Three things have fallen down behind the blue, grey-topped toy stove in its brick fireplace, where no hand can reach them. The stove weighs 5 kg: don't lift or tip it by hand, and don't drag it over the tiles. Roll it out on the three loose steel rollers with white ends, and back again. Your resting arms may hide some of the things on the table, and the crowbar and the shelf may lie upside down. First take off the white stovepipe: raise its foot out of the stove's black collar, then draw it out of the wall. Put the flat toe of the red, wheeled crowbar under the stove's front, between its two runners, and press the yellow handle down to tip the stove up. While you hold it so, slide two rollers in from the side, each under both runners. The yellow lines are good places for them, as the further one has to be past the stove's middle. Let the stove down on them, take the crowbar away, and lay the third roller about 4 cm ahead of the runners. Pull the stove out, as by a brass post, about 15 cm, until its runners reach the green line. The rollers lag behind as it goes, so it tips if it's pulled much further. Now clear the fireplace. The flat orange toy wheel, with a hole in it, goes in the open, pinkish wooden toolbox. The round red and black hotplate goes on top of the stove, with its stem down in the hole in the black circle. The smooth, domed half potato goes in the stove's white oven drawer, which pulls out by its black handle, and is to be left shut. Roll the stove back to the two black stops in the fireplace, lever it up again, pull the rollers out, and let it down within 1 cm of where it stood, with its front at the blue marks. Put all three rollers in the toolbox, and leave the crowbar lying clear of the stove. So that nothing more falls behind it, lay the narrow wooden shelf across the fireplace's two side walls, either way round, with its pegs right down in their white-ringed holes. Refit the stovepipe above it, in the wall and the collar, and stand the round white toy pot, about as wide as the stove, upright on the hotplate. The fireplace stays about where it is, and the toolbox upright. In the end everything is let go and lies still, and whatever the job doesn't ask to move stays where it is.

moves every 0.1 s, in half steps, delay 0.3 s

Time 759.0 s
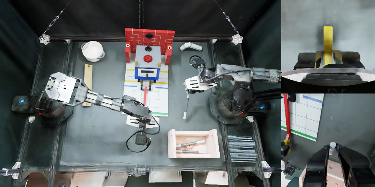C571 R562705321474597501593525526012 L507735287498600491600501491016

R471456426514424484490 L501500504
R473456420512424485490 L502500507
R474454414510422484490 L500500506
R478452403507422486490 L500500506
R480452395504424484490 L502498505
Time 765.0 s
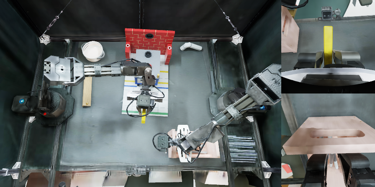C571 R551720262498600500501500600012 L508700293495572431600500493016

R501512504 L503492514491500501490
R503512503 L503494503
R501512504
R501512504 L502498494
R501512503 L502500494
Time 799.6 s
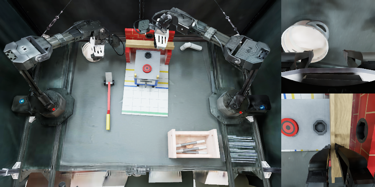C571 R523698382476597500506501600007 L441718381473596495480499598062

R493510513 L524494487501510496500
R495514509502500501494 L522496487501510496500
R499516504 L523494489501508496500
R500522500 L523494489501510496500
R499520502 L523492489501510496500
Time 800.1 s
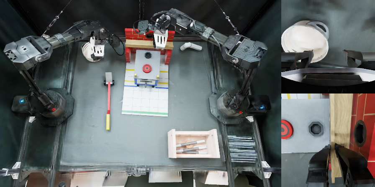C571 R522701384477597501506500600007 L441718381473596495480499598062

R501520498 L524494487501508496500
R500518500 L524494487501508496500
R499512502 L523494489501510496500
R500506500 L523492489501510496500
R500508500 L523494489501508496500
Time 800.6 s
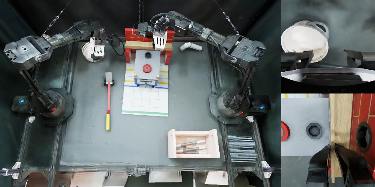C571 R522705384477597501506501600007 L441718381473596495480499598062

R501506503 L524494487501508496500
R500508500 L523494489501508496500
R499506502 L523494489501510496500
R500506500 L523494489501508496500
R501506503 L524494487501508498500
R502506501 L522494487501508496500
R500506500 L523494489501510496500
R500506500 L525494490501510496500
R500506500 L524496487501510496500
R500506500 L525494490501508496500
R500508500 L524494487501508496500
R500506500 L523494489501510496500
L523494489501510496500
R500506500 L523494489501508496500
R499504502 L523494489501508496500
R499506502500500500514 L525494490501510496500
R501504503500500500513 L524494487501510496500
R502506501500500500510 L524494487501510496500
L523494489501508496500
L524494487501508496500
L523494489501510496500
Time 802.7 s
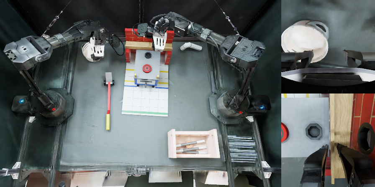C571 R522706384477597501506500600017 L440718381473596495480499598062

L523494489501510496500
L523494489501510496500
L523494489501508496500
L525494490501508496500
R500478500502502501500 L524494487501508496500
R497456497503500503500 L523494489501510496500
R496436492 L525492490501508496500
R491416490504500506500 L524492487501508496500
R525422477501502504500 L524492487501508496500
R558440463499504502500 L523494489501510496500
R594468464497506503500 L525494490501510496500
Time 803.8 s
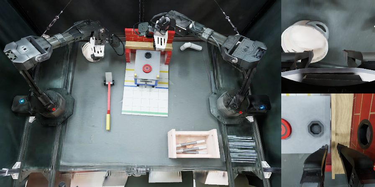C571 R523702384477597501506501600018 L440718381473596495480499598062

R618494472497508503500 L523494489501510496500
R628512499498506499500 L525494490501508496500
R629520519498502495500 L525494490501508496500
R623534542498498489500 L524494487501510496500
R618544557498496482500 L523494489501510496500
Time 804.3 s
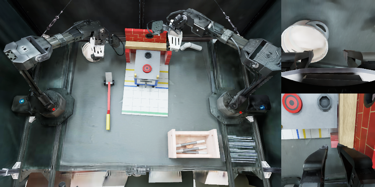C571 R543695378477597500509503600018 L440718381473596495480499598062

R609552569499494480500 L523494489501510496500
R603560573500494481500 L525494490501508496500
R590564568500494483500 L523494489501508496500
R579566564499494485500 L523494489501510496500
R563564555500494487500 L523494489501510496500
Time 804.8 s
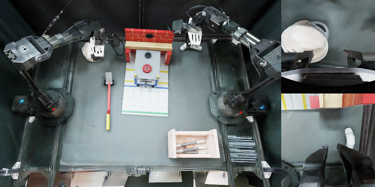C571 R569704390488599498505502600018 L440718381473596495480499598062

R550560544500496489500 L525494490501508496500
R535552532499496491500 L525494490501508496500
R524548521498498493500 L525494490501510496500
R513538511 L526494488501510496500
R506528506 L525494490501510496500
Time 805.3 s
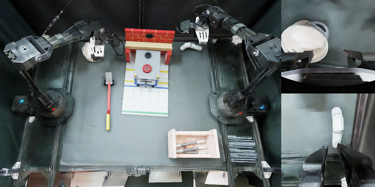C571 R582716400496600499501501600018 L440718381473596495480499598062

R501516503 L525494490501508496500
R500510500 L523494489501508496500
R499506502 L525494490501510496500
R499506502 L525494490501510496500
R499506502 L524494487501510496500
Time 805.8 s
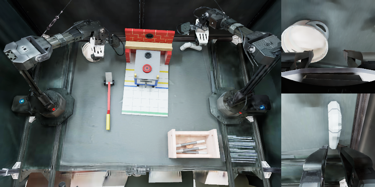C571 R584721402498600498501502600018 L440718381473596495480499598062

R499506502 L524494487501508496500
R499504502 L525494490501508496500
L523494489501510496500
L525494490501510496500
L521494488501508496500
L525494490501508496500
L523494489501510496500
L523494489501510496500
L525494490501510496500
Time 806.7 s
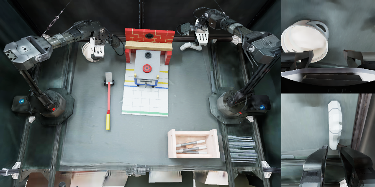C571 R585722402498600498501502600018 L440718381473596495480499598062

L524494487501508496500
R497502503502498501538 L519500490502514494480
R496502505504498501538 L513506492502520494480
R495504507504498501525 L506514494502524494488
R494506504502498501506 L504516495505526493500
R496508505501498503500 L505524493503522492500
R494508506 L505530493501516496500
R494510506 L506528494501512496500
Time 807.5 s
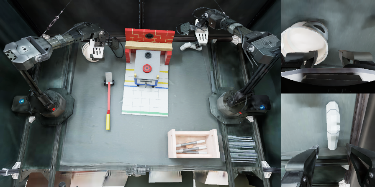C571 R584723403498600499500501600055 L439722381473596497487500599043

R495512502 L507528492501510498500
R496514501 L512520491501508498500
R496514501 L513514492501508498500
R497518497 L515506493501508498500
R496518494 L515502493501506498500
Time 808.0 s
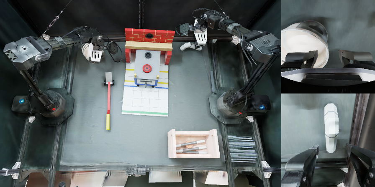C571 R583725404497600500500500600055 L437729381474596499493499600043

R498520493 L515500493499508497500
R499522491 L515500493499506497500
R500524489 L515500493501506498500
R499528491 L518498492501508496500
R500524489 L518498492501508496500
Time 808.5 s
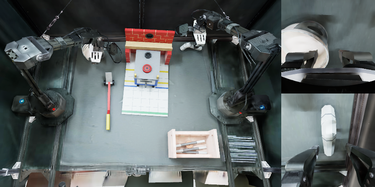C571 R583727406496600501500499600055 L437730381473596499493499600043

R497518490 L518498492501508498500
R498514489 L519494494501508496500
R498510487 L518494492501508496500
R498508487 L518496492501508498500
R498506489 L518496492501506498500
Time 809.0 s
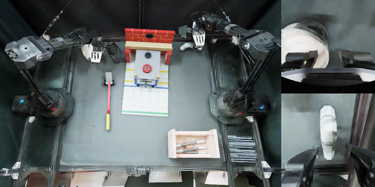C571 R583731406496600501500499600055 L436730381473596499493499600043

R498506489 L520496492499506496500
R500506489 L520496492501508496500
R500506487 L519496494501508496500
R498506489 L519496494501508496500
R498504489 L517496493501506496500
R500506489 L520496492501508496500
R498504489 L519496494501508498500
R498506489 L518496492501508498500
R500506489 L518494492501506498500
R498506489 L520494492501508496500
R500506489 L521494495501508496500
R500504489 L520496492501508496500
R498506489 L519496494501506496500
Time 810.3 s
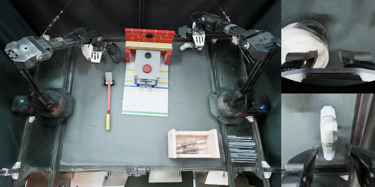C571 R583731406496600501500499600055 L436730381473596498493500600043

R498506489500498500460 L522494493501508496460
R498506489500498500460 L520494492501508496460
R498504489500498500460 L519496494501508496472
R499504491498498499474 L519494494501508496492
R499502491498498499474 L520496492501508496495
R499502491498498499474 L520496492501508496495
R499502491 L520496492501508496495
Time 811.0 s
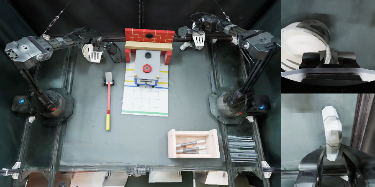C571 R583731405496600501500499600027 L436730381473596499493499600007

R499504491 L520496492501508496495
R499502491 L520496492499508496495
R499502491 L520496492501508496495
R499502491 L520496490499508496495
R500504489 L522496493501508496495
R500502489 L522494493501508496495
R499502491 L520496492501508496495
R499502491 L520496490499508496495
R499502491 L522494493501508496495
R499502491 L520496492501508496495
R499502491 L520494492501508496495
R499502491 L520496492499508496495
R499502491 L520496492501508496495
R499502491 L522494493501508496495
R499502491 L522496493501508496495
R499502491 L520496492499508496495
R497482497502500501490 L520496492499508496495
R496460499504500501490 L522496493501508496495
R496438499 L522496491501508496495
R494420504 L522496493501508496495
R486410486502486501490 L520496490499508496495
R477402470500472500490 L522496493501508496495
R454396439494454500490 L520496492501508496495
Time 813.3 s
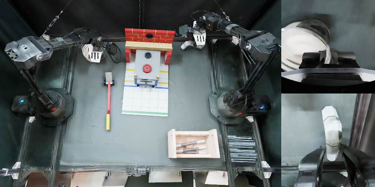C571 R583725405497600501499499600027 L436730381473596499493499600007

R441394417489444500490 L520496490499508496495
R427398402487434502490 L520496490499508496495
R424404398487432502490 L522496491501508496495
R416408404495426502490 L520496492501508496495
R410414408501422504490 L522496493501508496495
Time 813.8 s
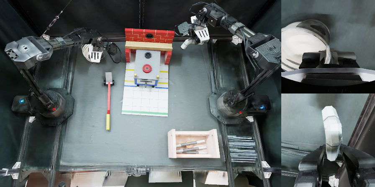C571 R575705392499600493466506594027 L436730381473596499493499600007

R399426421510418501490 L520496492501506496495
R392436434515418499490 L522496493501508496495
R382444449525422496490 L522494493501508496495
R374452461532424494490 L522496493499508496495
R367464474537432492490 L522496493501508496495
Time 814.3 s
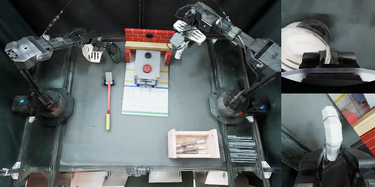C571 R557690376503600493423507563027 L436730381473596499493499600007

R363472485539438493490 L522494493501508496495
R375486500536460496490 L520496490499508496495
R386496510530476498490 L522496493501508496495
R423514525521490501490 L522496491501508496495
R450528537514494503490 L522496493501508496495
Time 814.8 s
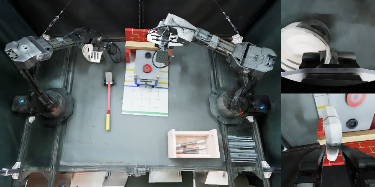C571 R526683369505598522401502513027 L436730381473596499493499600007

R481532536508498501490 L522496493499508496495
R497534533 L520496490499508496495
R506524524 L522494493501508496495
R508516518 L520496490499508496495
R507510509 L522496491501508496495
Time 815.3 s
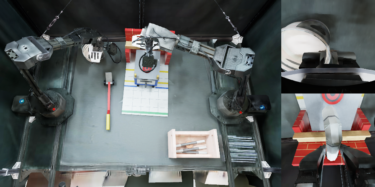C571 R515689375503595531400501508027 L436730381473596499493499600007

R509506505 L522496491501508496495
R509502505 L522496493501508496495
R508502503 L520496490499508496495
R507500505 L520496490499508496495
R508502503 L522496493501508496495
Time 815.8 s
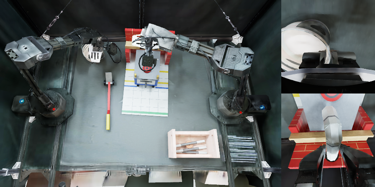C571 R515691377503595531400501508027 L436730381473596499493499600007

R508500503 L522494493501508496495
R508500503 L520496490499508496495
R507500505 L520496490499508496495
R508500503 L520496492501508496495
R507500505 L522496491501508496495
R507498505 L522496493501508496495
R509500505 L522496493501508496495
R508500503 L522496491499508496495
R507498505 L520496492499508496495
R507500505 L520496490499508496495
R508500503 L520496492501508496495
R507500505 L522494491501508496495
R509500505 L522496491499508496495
R507498505 L522496493501508496495
R507496505 L522496491501508496495
R507500505 L522496493501508496495
R507500505 L520496490499508496495
R506500506500500511490 L522496493501508496495
R507498509501502522490 L522494491501508496495
R507494511502502524490 L520496490499508496495
R510492514503504522490 L522496491501508496495
R507496517502502513490 L522496493501508496495
R503496520502502507490 L520496490499508496495
R507494522 L522496493501508496495
R507496522 L520494490501508496495
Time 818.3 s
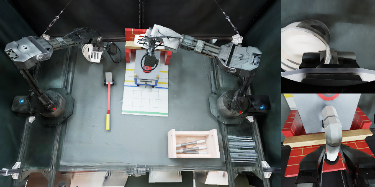C571 R514694378493595532401490507027 L436730381473596499493499600007

R505496523 L520496492501508496495
R502496524 L522494493501508496495
R501492526 L520494490501508496495
R501490526 L520496490499508496495
R502492524 L520494490499508496495
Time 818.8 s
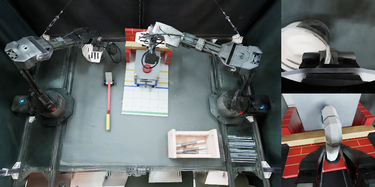C571 R515694382492594532401489508027 L436730381473596499493499600007

R502494524503500503490 L520494490501508496495
R503498514512500502490 L520496492501508496495
R502498505521500501490 L522496493501508496495
R503502497519500500490 L520496490499508496495
R503496492516500502490 L520496490499508496495
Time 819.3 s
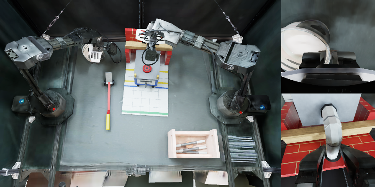C571 R515695386491594533401488508027 L436730381473596499493499600007

R504496495508500501490 L522494493501508496495
R504492495 L522496493501508496495
R507496498 L522496491501508496495
R506494496 L522496493501508496495
R503494497 L522496493501508496495
